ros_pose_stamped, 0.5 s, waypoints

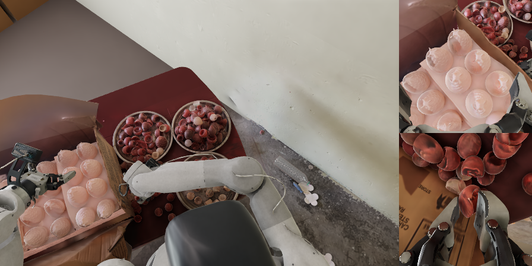R 309 238 79, 6 23 -97, -63 -74 -22, 19. L 360 439 342, 75 -30 -58, -39 -92 -2, 126. Camera 43 17 1169, 42 -3 -91, -9 -100 -1
right_pose: {position: {x: 0.3095, y: 0.2382, z: 0.0785}, orientation: {x: -0.933, y: 0.337, z: 0.012, w: 0.121}}
right_gripper: {position: 0.0189}
left_pose: {position: {x: 0.3595, y: 0.4387, z: 0.3416}, orientation: {x: 0.872, y: -0.179, z: 0.449, w: 0.082}}
left_gripper: {position: 0.1262}

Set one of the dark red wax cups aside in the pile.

right_pose: {position: {x: 0.2771, y: 0.2161, z: 0.0709}, orientation: {x: -0.933, y: 0.336, z: 0.012, w: 0.124}}
right_gripper: {position: 0.0000}
